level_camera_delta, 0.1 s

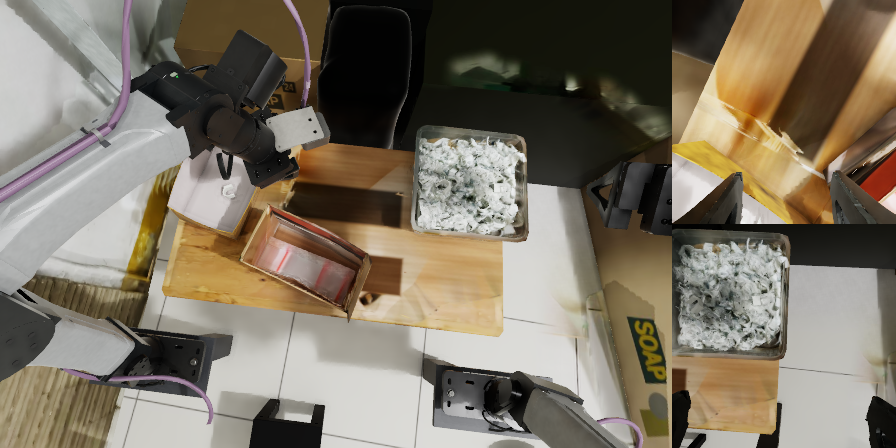R 355 390 141, 3 89 45, 100 1 -9, 90. L -83 537 251, 31 94 15, 37 3 -93, 45. Camera 701, 0 97 26, 100 0 0

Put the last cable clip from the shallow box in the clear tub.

R500500500 L464496487495509502501
